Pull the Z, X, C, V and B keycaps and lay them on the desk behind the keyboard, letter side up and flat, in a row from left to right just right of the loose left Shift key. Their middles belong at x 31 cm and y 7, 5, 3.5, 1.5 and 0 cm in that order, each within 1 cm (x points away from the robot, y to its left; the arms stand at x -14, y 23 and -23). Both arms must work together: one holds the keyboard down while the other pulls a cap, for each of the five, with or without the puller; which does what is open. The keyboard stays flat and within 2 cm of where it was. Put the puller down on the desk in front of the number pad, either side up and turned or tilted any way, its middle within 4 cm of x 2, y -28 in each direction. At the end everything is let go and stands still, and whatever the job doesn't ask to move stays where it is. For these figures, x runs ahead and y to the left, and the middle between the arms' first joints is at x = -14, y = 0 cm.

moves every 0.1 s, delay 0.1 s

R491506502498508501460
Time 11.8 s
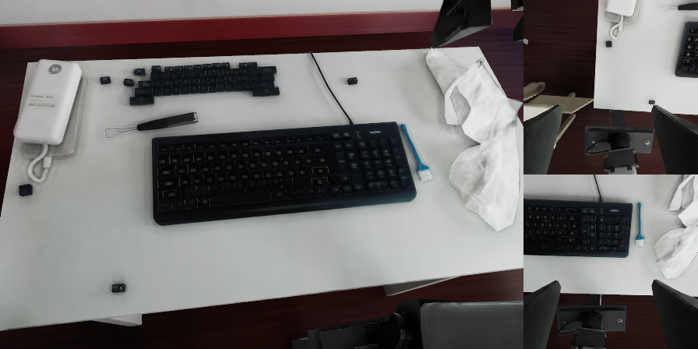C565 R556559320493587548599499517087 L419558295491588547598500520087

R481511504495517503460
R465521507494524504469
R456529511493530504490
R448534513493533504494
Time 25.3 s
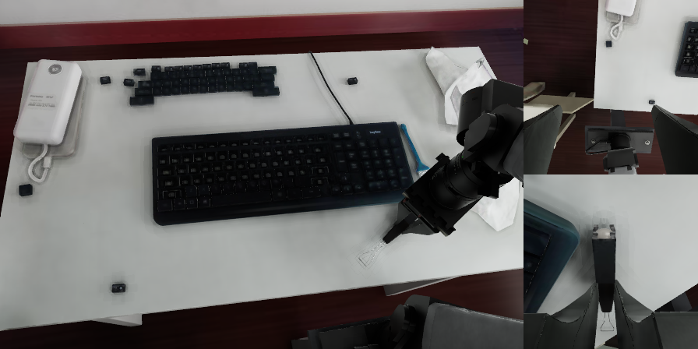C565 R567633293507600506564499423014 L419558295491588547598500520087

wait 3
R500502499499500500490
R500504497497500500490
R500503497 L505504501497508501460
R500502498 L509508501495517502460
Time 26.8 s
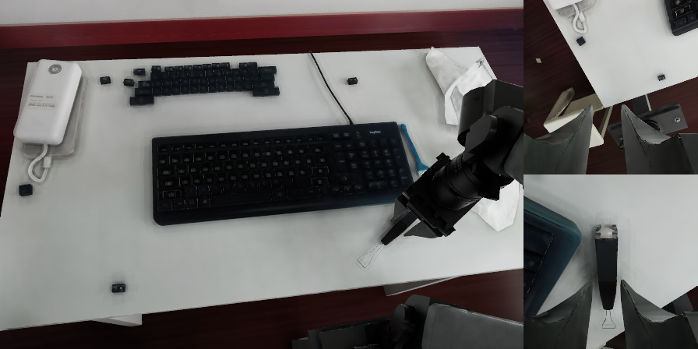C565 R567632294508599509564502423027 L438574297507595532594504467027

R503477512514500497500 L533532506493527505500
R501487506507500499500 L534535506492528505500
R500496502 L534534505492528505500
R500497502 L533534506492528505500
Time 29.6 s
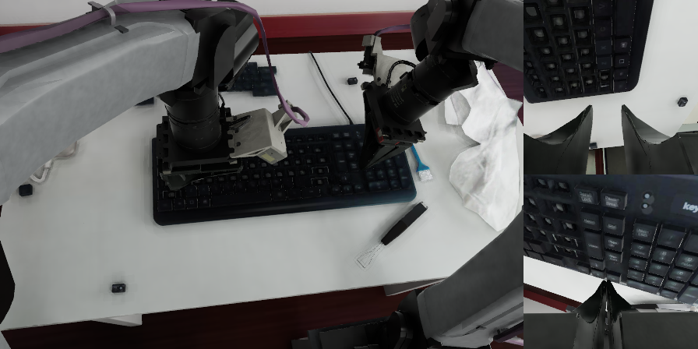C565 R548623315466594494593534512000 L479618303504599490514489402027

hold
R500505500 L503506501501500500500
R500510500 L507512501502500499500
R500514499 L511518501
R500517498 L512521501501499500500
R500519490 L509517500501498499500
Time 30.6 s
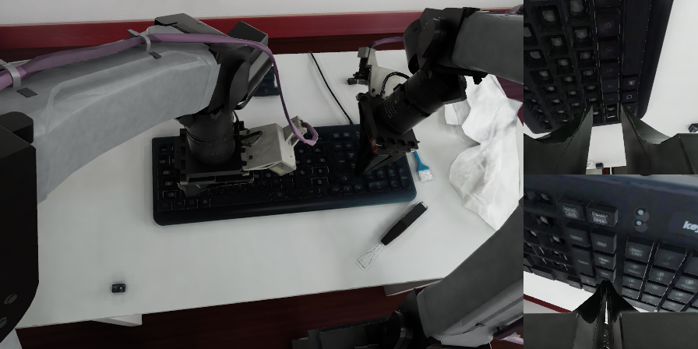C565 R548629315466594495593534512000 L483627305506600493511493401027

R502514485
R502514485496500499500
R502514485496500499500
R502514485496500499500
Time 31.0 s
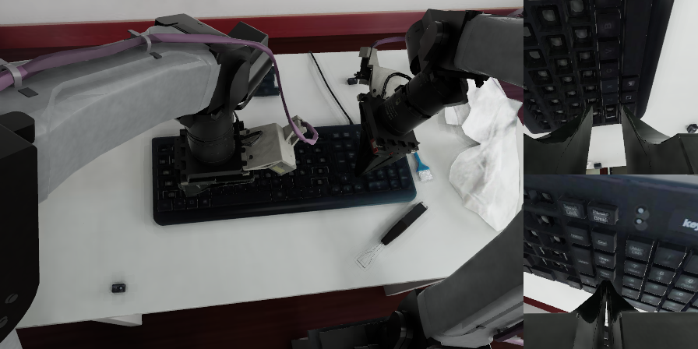C565 R548629315466594497593534513000 L483627304506600493512492401027

R502514485496500499500
R502514485496500499500
R502514485496500499500
R502514485496500499500
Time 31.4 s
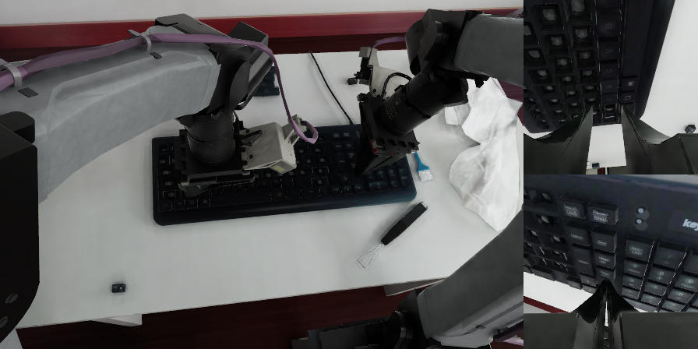C565 R548629315466594497593534513000 L483627304506600493513492401027

R502514485496500499500
R502514485496500499500
R502514485496500499500 L501503499500501500500
R502514485496500499500 L501506498499501501500
R502514485496500499500 L500509497497501501500
R502514485496500499500 L499508497497500501500
R502514485496500499500 L498507498498500501500
R502514485496500499500 L498506498498500501500
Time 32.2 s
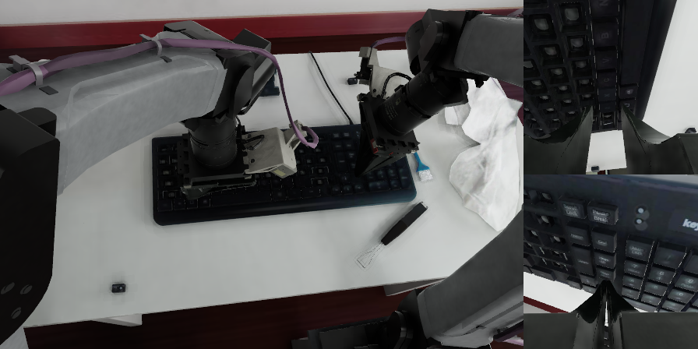C565 R548629315466594497593534513000 L484629304505599491513490401027

R502514485496500499500 L498508497497500502500
R502514485496500499500 L498508497497500501500
R502514485496500499500 L498507498
R502514485496500499500 L498507498
R502514485496500499500 L498507498
R502514485496500499500 L498507498
R502514485496500499500 L498507498498500501495
R502514485496500499500 L498507498498500501495
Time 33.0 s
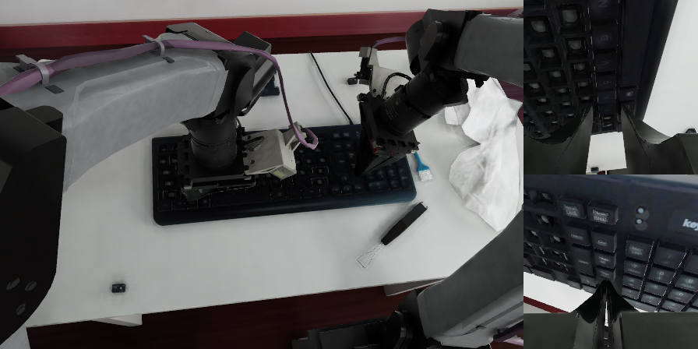C565 R548629315466594497593534513000 L484630304504599490513490401026

R502514485496500499500 L498507497497500501490
R502514485496500499500 L498507497497500501490
R502514485496500499500 L498507498498500501490
R502514485496500499500 L498507499499500501492
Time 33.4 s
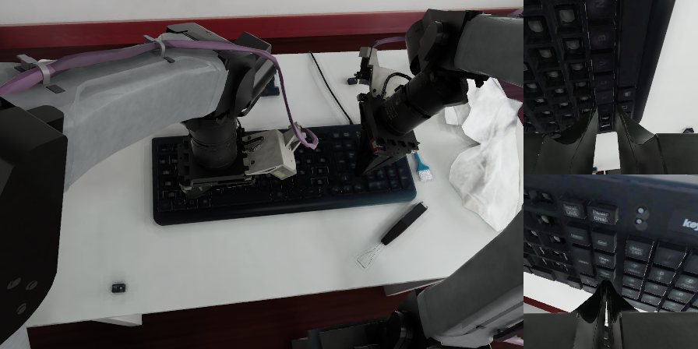C565 R548629315466594497593534513000 L484630303504599490514489402017

R502514485496500499500 L498507499498501501493
R502514485496500499500 L498507498498501501494
R502514485496500499500 L498507498498501501495
R502514485496500499500 L498507498498501501495
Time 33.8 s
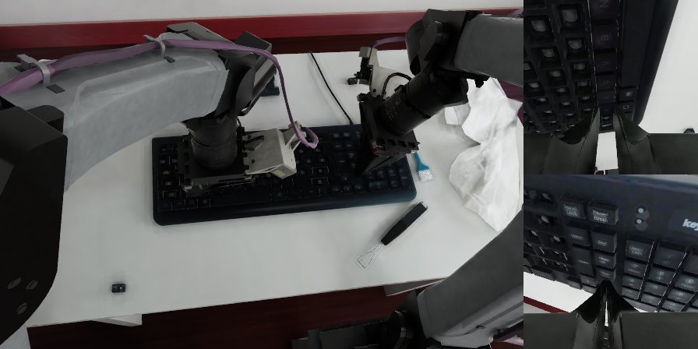C565 R548629315466594497593534513000 L484630303504599490514490402014

R502514485496500499500 L498507498498501501505
R502514485496500499500 L498507498
R502514485496500499500 L498507498
R502514485496500499500 L498507498
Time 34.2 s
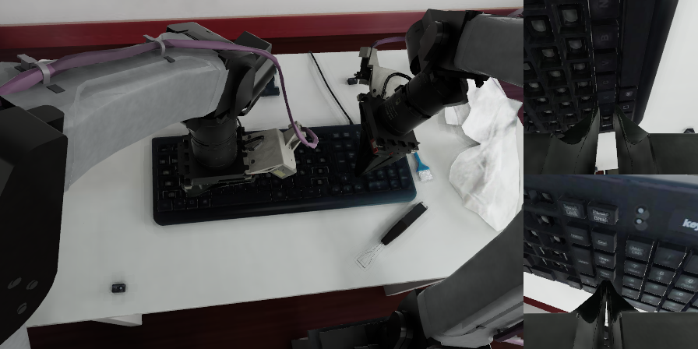C565 R548629315466594497593534513000 L484630303504599490514490402014

R502514485496500499500 L498507498
R502514485496500499500 L498507498
R502514485496500499500 L498507498
R502514485496500499500 L498507498
R502514485496500499500 L500489501502501499500
R502514485496500499500 L501470503507501496500
R502514485496500499500 L502471504507501496500
R502514485496500499500 L502472505507501496500
R502514485496500499500 L502477504506501497500
R502514485496500499500 L501482503504501498500
R502514485496500499500 L498479513505500498500
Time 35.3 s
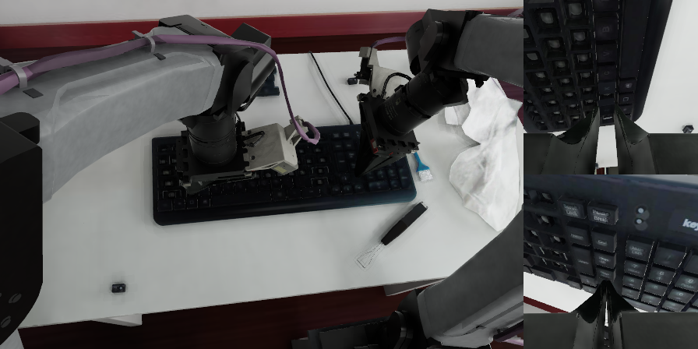C565 R548629315466594497593534513000 L484627304505600493514492401014

R502514485496500499500 L494475524506500497500
R502514485496500499500 L488478543508500496500
R502514485496500499500 L479486555508499496500
R502514485496500499500 L473496560507499497500
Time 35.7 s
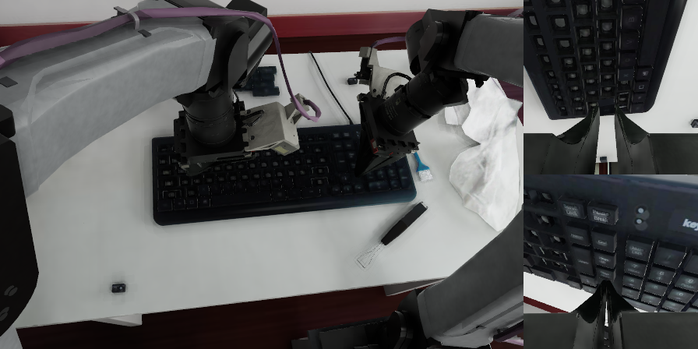C565 R548629315466594497593534513000 L483621312509600498515497401014

R502514485496500499500 L472503558505501499500
R502514485496500499500 L473503556504502499500
R502514485496500499500 L474501558505502498500
R502514485496500499500 L476502551505501498500
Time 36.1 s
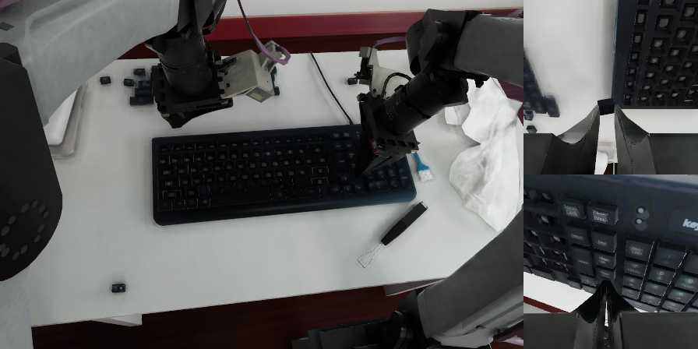C565 R548629315466594497593534513000 L475620331511599505517503402014

R502514485496500499500 L479504543504501499500
R502514485496500499500 L486510523500502500500
R502514485496500499500 L492516510497502500500
R502514485496500499500 L494517500495502500500
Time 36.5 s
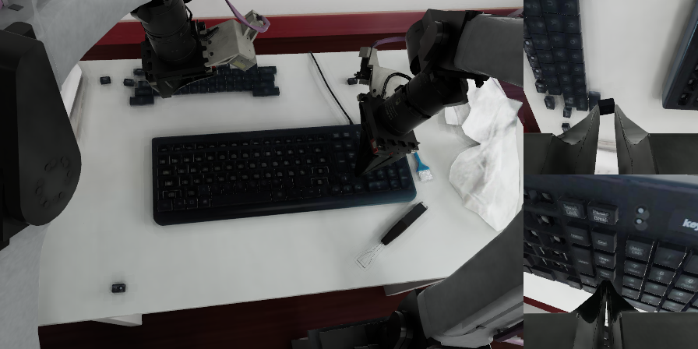C565 R548629315466594497593534513000 L470622343512599509518507402014

R502514485496500499500 L494515498496501500500
R502514485496500499500 L494509500
R502514485496500499500 L493505499
R502514485496500499500 L493505499
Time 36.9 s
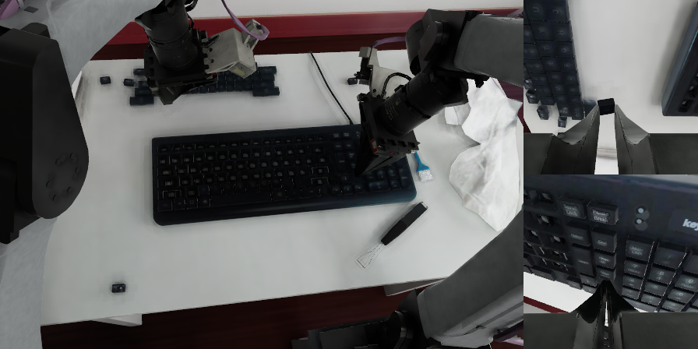C565 R548629315466594497593534513000 L470625343512599506517504401014

R502514485496500499500 L493505499
R502514485496500499500 L493505499
R502514485496500499500 L493505499
R502514485496500499500 L494505499
R502514485496500499500 L496505498
R502514485496500499500 L498505498
R502514485496500499500 L499503498
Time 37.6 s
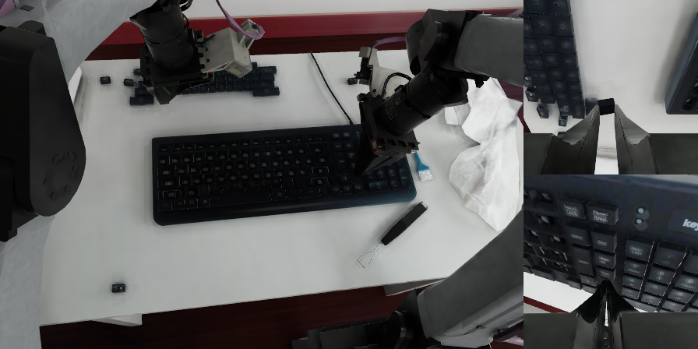C565 R548629315466594497593534513000 L469626343512599505517503401014

R502514485496500499500 L499503498
R502514485496500499500 L499502498
R502514485496500499500 L500501498
R502514485496500499500
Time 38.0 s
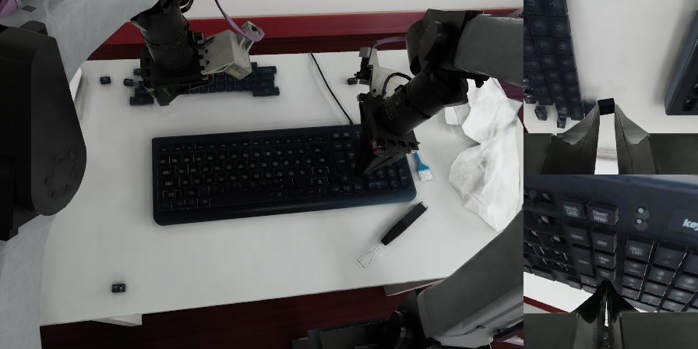C565 R548629315466594497593534513000 L469626343512599504516502401014

R502514485496500499500
R502514485496500499500
R502514485496500499500 L495500511
R502514485496500499500 L489500521
R502514485496500499500 L491503523501500500500
R502514485496500499500 L495502517502501500500
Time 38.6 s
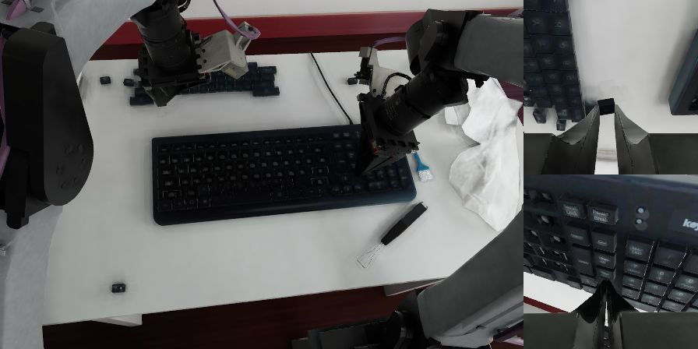C565 R548629315466594497593534513000 L467629344511599501517499402014

R502514485496500499500 L501500508
R502514485496500499500 L503500505502501500500
R502514485496500499500 L503498503
R502514485496500499500 L503498503
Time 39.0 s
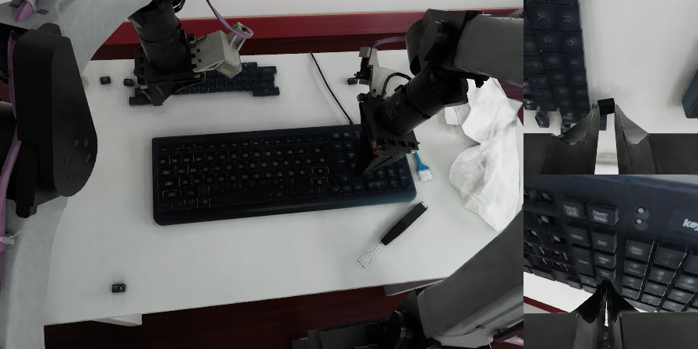C565 R548629315466594497593534513000 L465631346511599500517498402014

R502514485496500499500 L503498503
R502514485496500499500 L503498503
R502514485496500499500 L503498503
R502514485496500499500 L503498503
R502514485496500499500 L502498503
R502514485496500499500 L502498503
R502514485496500499500 L501498502
R502514485496500499500 L501498502
R502514485496500499500 L501498502
R502514485496500499500 L500498502
R502514485496500499500 L500498502
R502514485496500499500 L501498502
R502514485496500499500 L501498502
R502514485496500499500 L500498502
R502514485496500499500
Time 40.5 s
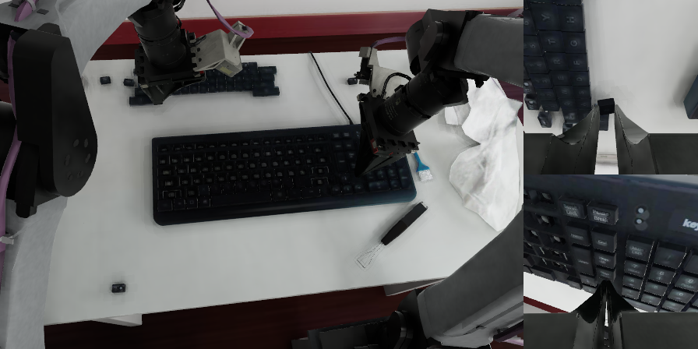C565 R548629315466594497593534513000 L465631346511599501517499402014

R502514485496500499500
R502514485496500499500
R502514485496500499500 L499504499499501501500
R502514485496500499500 L499508497498501501500
R502514485496500499500 L499510496497500501500
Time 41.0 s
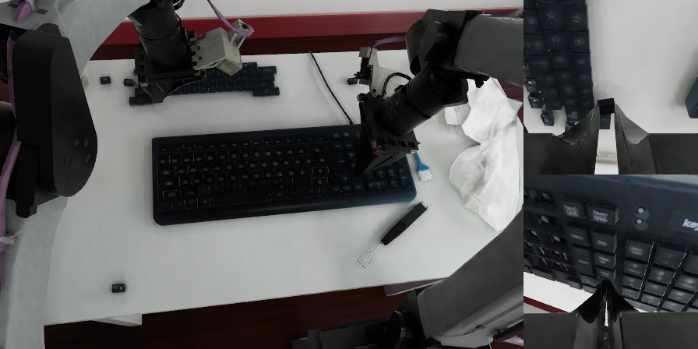C565 R548629315466594497593534513000 L465630347511599501517499402014

R502514485496500499500 L499512495496500501500
R502514485496500499500 L499510496497500501514
R502514485496500499500 L499507497498500500506
R502514485496500499500 L499504497
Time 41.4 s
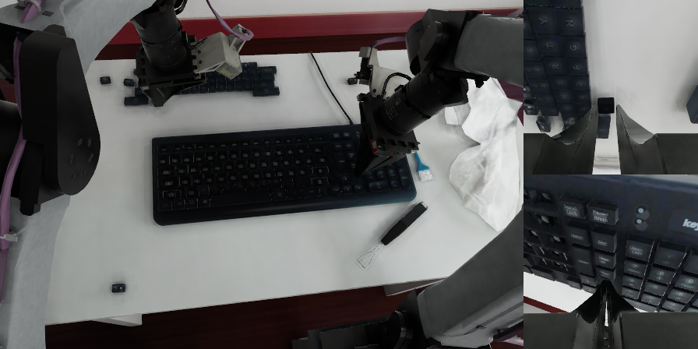C565 R548629315466594497593534513000 L465632346511599499517498402020

R502514485496500499500 L500500498499500500500
R502514485496500499500 L500495500501500500500
R502514485496500499500 L500489501502500499500
R502514485496500499500 L501476503505500499500
R502514485496500499500 L501464506508500498500
R502514485496500499500 L501464506508500498500
R502514485496500499500 L501466505508500498500
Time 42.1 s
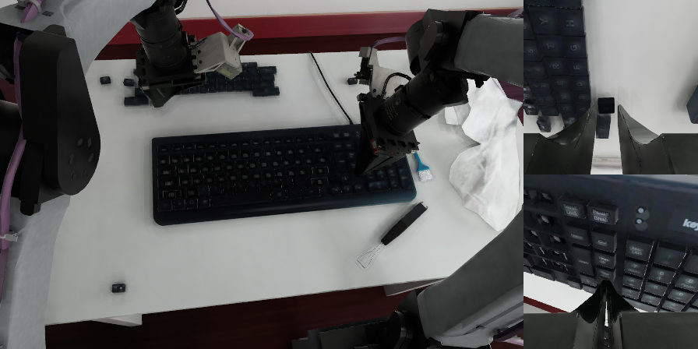C565 R548629315466594497593534513000 L465631347511599500517498402020

R502514485496500499500 L501471504507500499500
R502514485496500499500 L500477502505500499500
R502514485496500499500 L502473488503501500500
R502514485496500499500 L504467476
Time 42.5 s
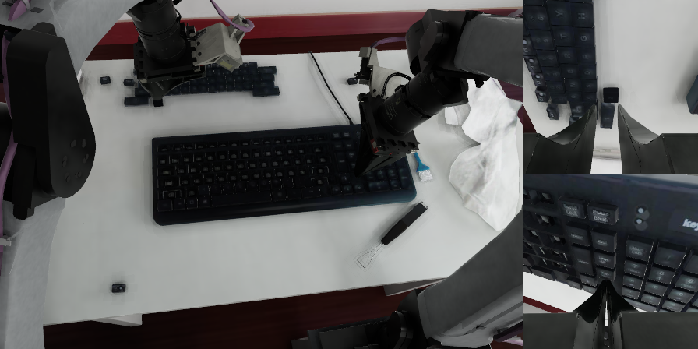C565 R548629315466594497593534513000 L465628347511599503517501402020

R502514485496500499500 L516469455500501500507
R502514485496500499500 L528478442498501501507
R502514485496500499500 L538492431495501502500
R502514485496500499500 L541501428494500502500
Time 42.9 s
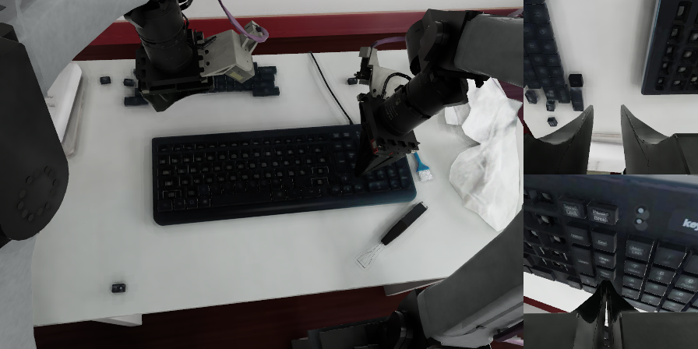C565 R548629315466594497593534513000 L471619334511599503513502401026

R502514485496500499500 L537504431494498503500
R502514485496500499500 L533503436494497503500
R502514485496500499500 L524509450495496503500
R502514485496500499500 L517516462496495502500
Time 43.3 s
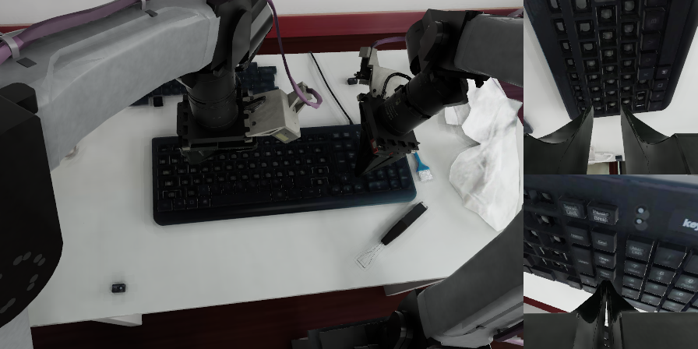C565 R548629315466594497593534513000 L486621313508600496508495400026

R502514485496500499500 L505518476497495502500
R502514485496500499500 L499515484498495502500
R502514485496500499500 L497508491499496501500
R502514485496500499500 L496504493
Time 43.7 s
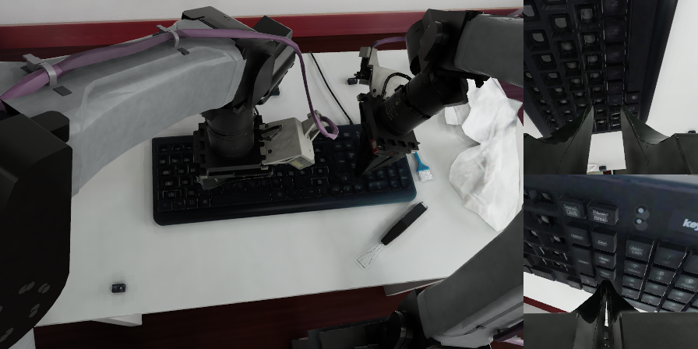C565 R548629315466594497593534513000 L490626307507600495511494401026

R502514485496500499500 L496502493
R502514485496500499500 L496502493
R502514485496500499500 L496502493
R502514485496500499500 L496502493
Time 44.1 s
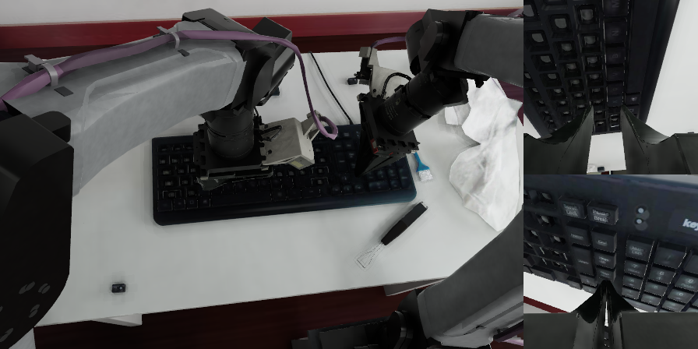C565 R548629315466594497593534513000 L489626306507600494512494401026

R502514485496500499500 L497500495
R502514485496500499500 L499498498
R502514485496500499500 L500498499
R502514485496500499500
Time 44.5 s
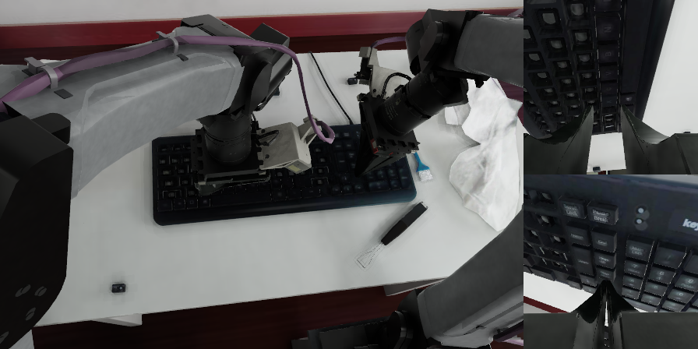C565 R548629315466594497593534513000 L489627305506600493513493401026

R502514485496500499500
R502514485496500499500
R502514485496500499500
R502514485496500499500 L499504500498501501500
R502514485496500499500 L499508499497501501500
R502514485496500499500 L499510499497500502500
R502514485496500499500 L498510499497500502500
R502514485496500499500 L498513498496501502500
R502514485496500499500 L498516497495501503500
R502514485496500499500 L497519496494500503500
R502514485496500499500 L497519496494500503500
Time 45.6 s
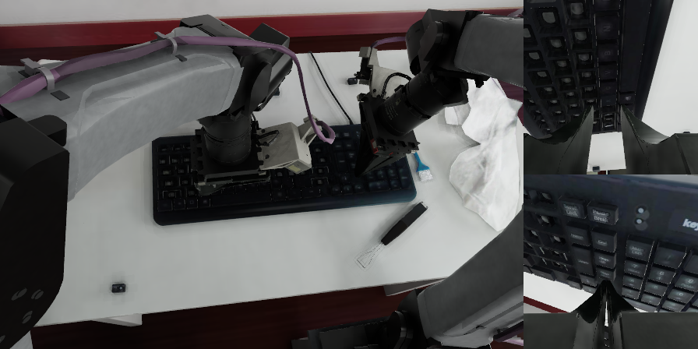C565 R548629315466594497593534513000 L489627305506600493513493401026

R502514485496500499500 L497517497495501503500
R502514485496500499500 L498514498495501502500
R502514485496500499500 L498513498496500502500
R502514485496500499500 L498513498496500502500
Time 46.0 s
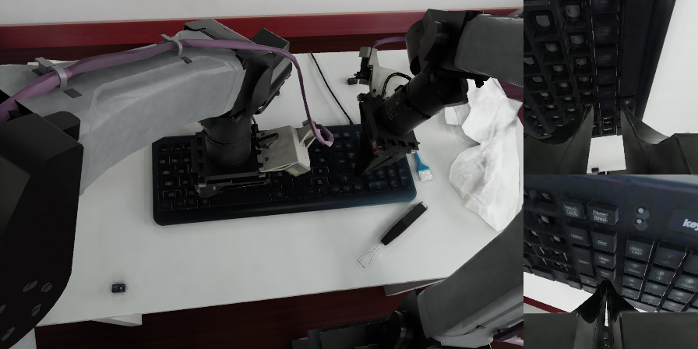C565 R548629315466594497593534513000 L488628304505600492513491401026

R502514485496500499500 L498512498496500502495
R502514485496500499500 L499510499497501501495
R502514485496500499500 L499507499497500501490
R502514485496500499500 L499506499498500501490
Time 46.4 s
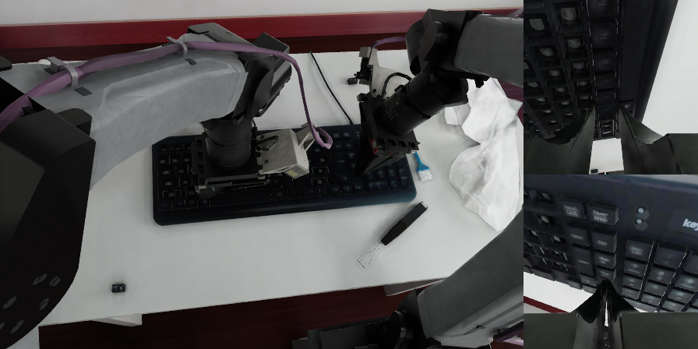C565 R548629315466594497593534513000 L488630304504599490513490401021

R502514485496500499500 L499507501498500501491
R502514485496500499500 L499507500498500501492
R502514485496500499500 L499507500498501501493
R502514485496500499500 L499507499498500500494
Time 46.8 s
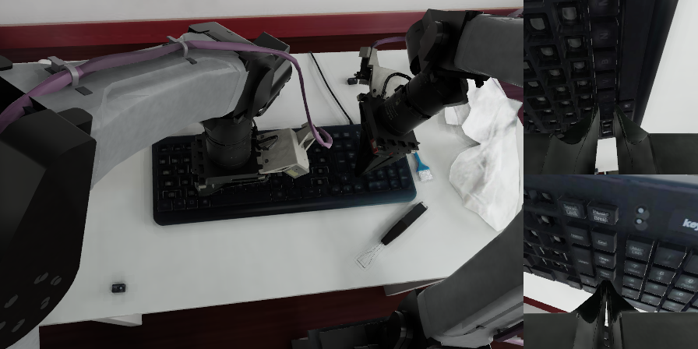C565 R548629315466594497593534513000 L488630304504599490514490401014

R502514485496500499500 L499507499498500500495
R502514485496500499500 L500507499498501500495
R502514485496500499500 L500507499498501500505
R502514485496500499500 L500507499
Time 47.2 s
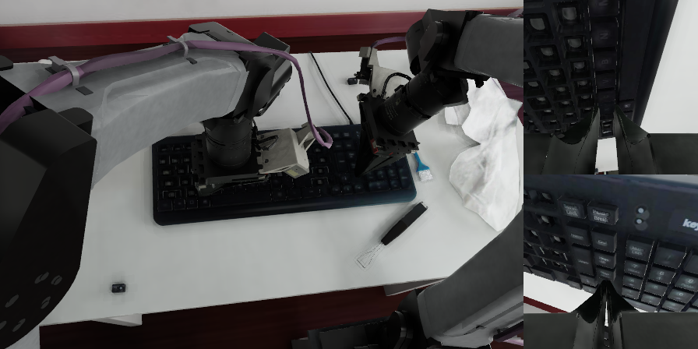C565 R548629315466594497593534513000 L488630304503599490514490401014

R502514485496500499500 L500507499
R502514485496500499500 L500507499
R502514485496500499500 L500507499
R502514485496500499500 L500507499
R502514485496500499500 L499507499
R502514485496500499500 L500507499
R502514485496500499500 L501488501502501498500
R502514485496500499500 L503470504506501496500
R502514485496500499500 L503471504506500496500
R502514485496500499500 L504472506506500495500
R502514485496500499500 L504474506506500496500
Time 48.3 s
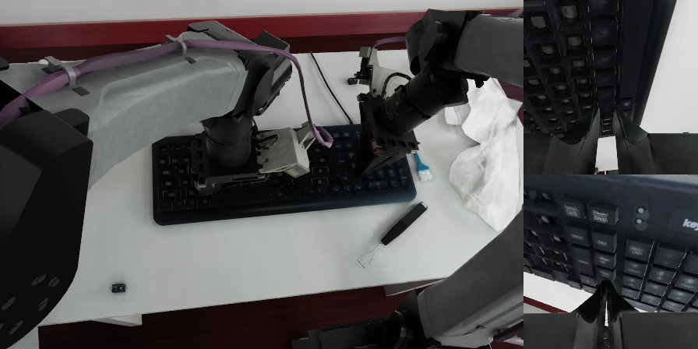C565 R548629315466594497593534513000 L488629304504599491514490401014

R502514485496500499500 L504477506506500496500
R502514485496500499500 L499475518506500496500
R502514485496500499500 L495471530507500495500
R502514485496500499500 L487475551508500495500
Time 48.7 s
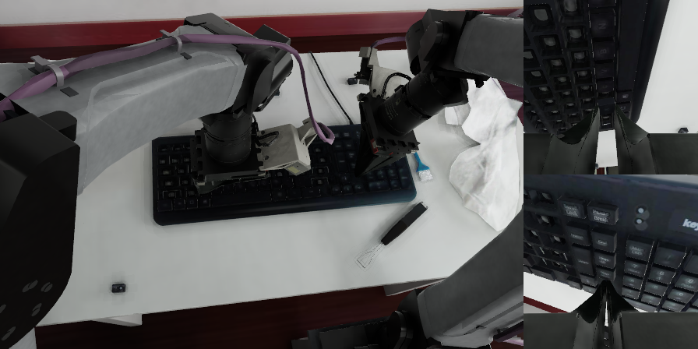C565 R548629315466594497593534513000 L488626305505600492513491401014

R502514485496500499500 L476484563507499496500
R502514485496500499500 L471496568505500497500
R502514485496500499500 L469505566503501498500
R502514485496500499500 L470506565503502498500
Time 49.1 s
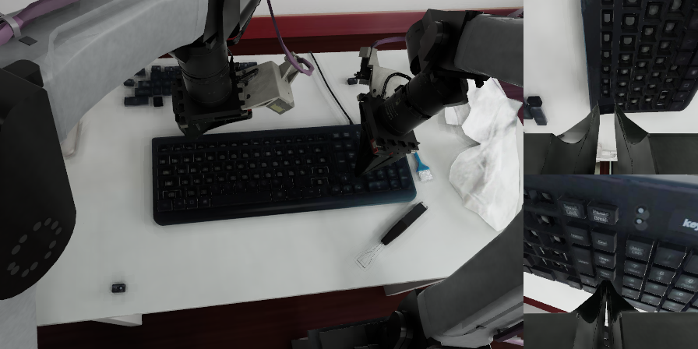C565 R548629315466594497593534513000 L481619325509600501517499401014

R502514485496500499500 L472504567504502498500
R502514485496500499500 L477511554504502497500
R502514485496500499500 L482521541504502497500
R502514485496500499500 L490524519499502498500
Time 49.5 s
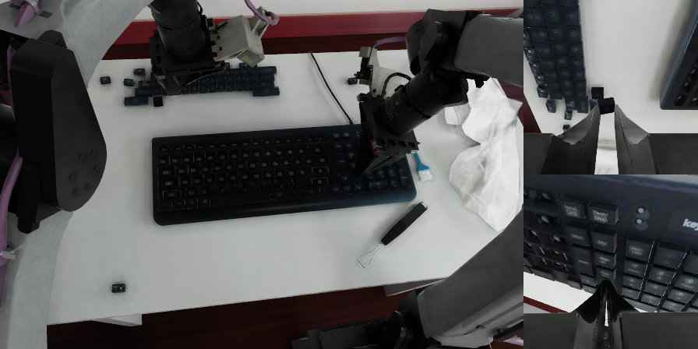C565 R548629315466594497593534513000 L472622345510599505519503402014

R502514485496500499500 L497523508497502499500
R502514485496500499500 L499518502497502499500
R502514485496500499500 L499515499497501499500
R502514485496500499500 L499510499
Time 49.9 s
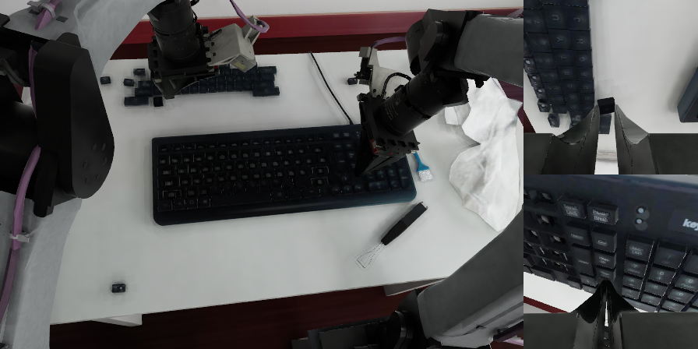C565 R548629315466594497593534513000 L470628347510600502517500402014

R502514485496500499500 L499509499
R502514485496500499500 L499509499
R502514485496500499500 L499509499
R502514485496500499500 L499509499
R502514485496500499500 L499509499
R502514485496500499500 L499509499
R502514485496500499500 L498508498
R502514485496500499500 L497505499
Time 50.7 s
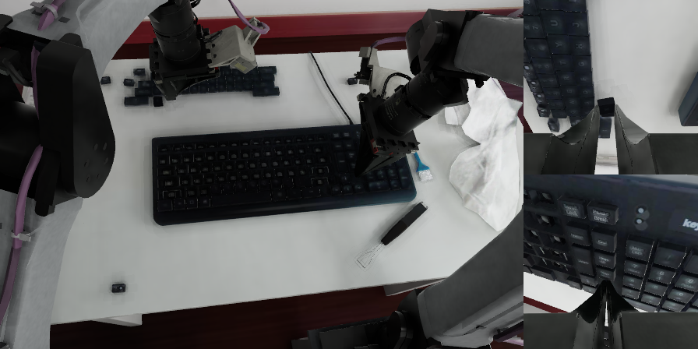C565 R548629315466594497593534513000 L470629347511599501517499401014

R502514485496500499500 L498502500
R502514485496500499500
R502514485496500499500
R502514485496500499500
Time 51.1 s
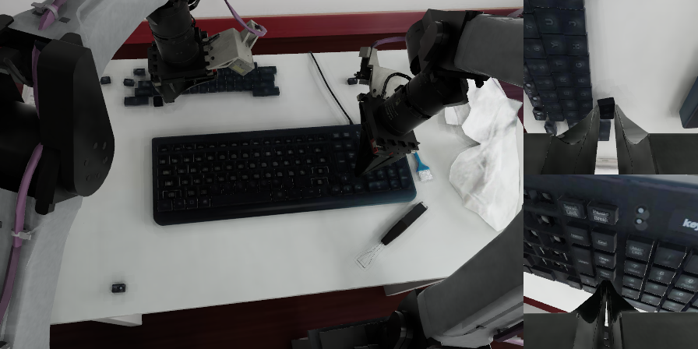C565 R548629315466594497593534513000 L470630347511599500517498401014

R502514485496500499500 L499503499
R502514485496500499500 L498507498499500500500
R502514485496500499500 L498508496497500501500
R502514485496500499500 L498506497
R502514485496500499500 L499506498498500501514
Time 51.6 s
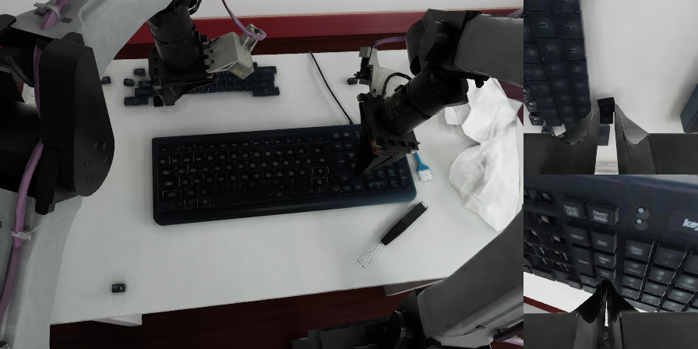C565 R548629315466594497593534513000 L470632347511599500517498401014

R502514485496500499500 L498507497498500501506
R502514485496500499500 L499503499
R502514485496500499500 L499496501500500500500
R502514485496500499500 L500489503502500500500
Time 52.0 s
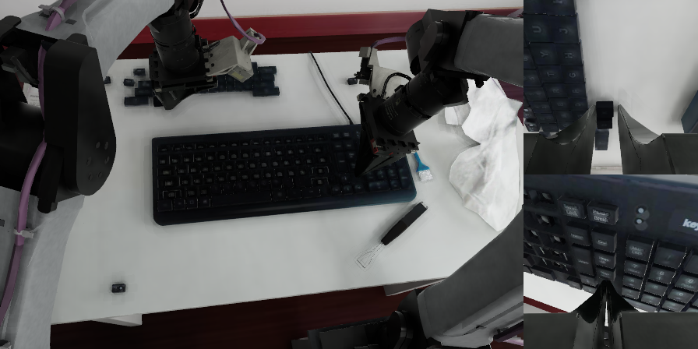C565 R548629315466594497593534513000 L470634347510599498517497401020

R502514485496500499500 L500484505504500499500
R502514485496500499500 L501471507507500498500
R502514485496500499500 L501458508509500498500
R502514485496500499500 L501459508509500498500
R502514485496500499500 L501460508509500498500
R502514485496500499500 L501464508509500498500
R502514485496500499500 L501468506507500498500
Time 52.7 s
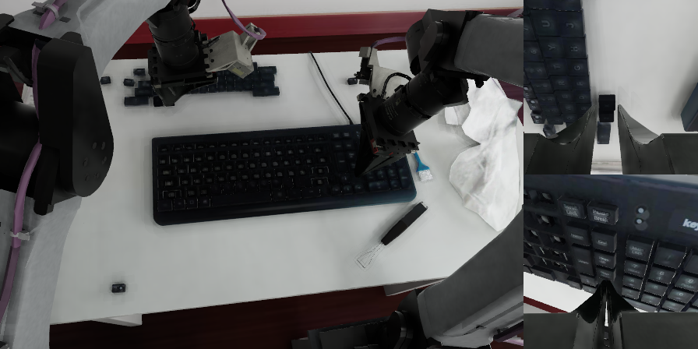C565 R548629315466594497593534513000 L470631347511599500516499401020

R502514485496500499500 L502463492506500499500
R502514485496500499500 L504457480505500499500
R502514485496500499500 L517459460503501500507
R502514485496500499500 L530469448501501501507
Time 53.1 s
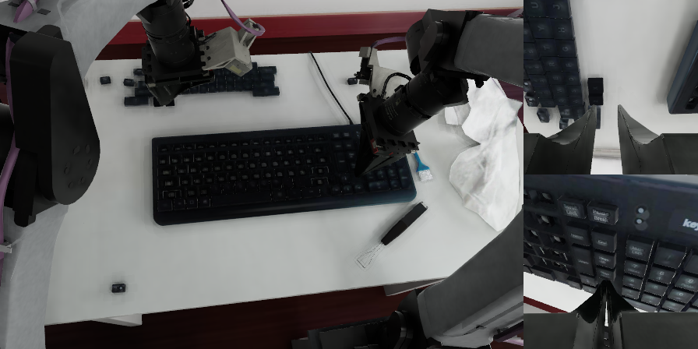C565 R548629315466594497593534513000 L469625343511599501516500401021

R502514485496500499500 L545484435498501502500
R502514485496500499500 L550494432497501503500
R502514485496500499500 L545497435497499503500
R502514485496500499500 L539496440497497504500
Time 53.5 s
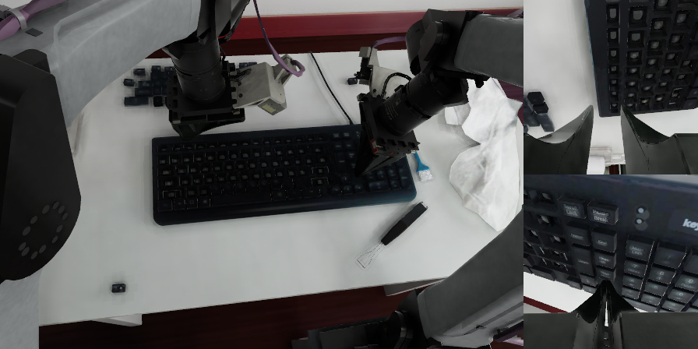C565 R548629315466594497593534513000 L482622322510599497510496401026

R502514485496500499500 L530501454498496503500
R502514485496500499500 L523508466499496503500
R502514485496500499500 L512510481500496502500
R502514485496500499500 L505509489501496502500
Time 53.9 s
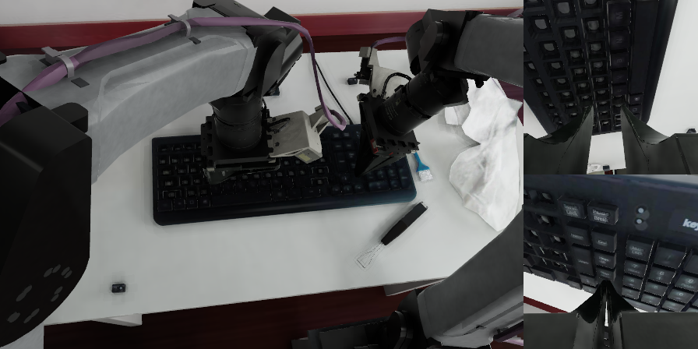C565 R548629315466594497593534513000 L492625308507599492510491401026

R502514485496500499500 L502503495502497501500
R502514485496500499500 L502500496502498501500
R502514485496500499500 L502497497
R502514485496500499500 L502496498
